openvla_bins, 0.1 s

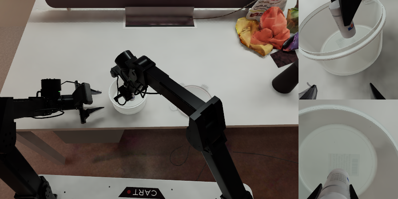R -71 -26 842, -21 26 94, 77 -55 32, 31. L -202 4 842, 84 -6 55, 23 94 -25, 61. Camera 793, 2 -49 -87

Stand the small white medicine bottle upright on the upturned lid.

131 124 116 128 128 128 60 128 128 128 128 128 128 175
